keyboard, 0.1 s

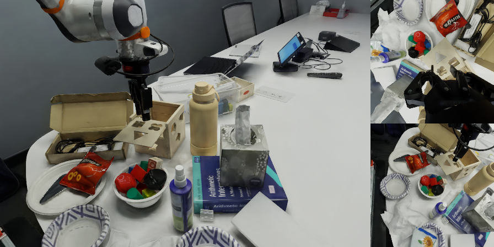R -140 371 652, 2 99 -16, -46 15 88, 57. Camera 558, -2 53 85, 100 4 0

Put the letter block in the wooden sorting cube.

> d3 f2 s6 k1 e4
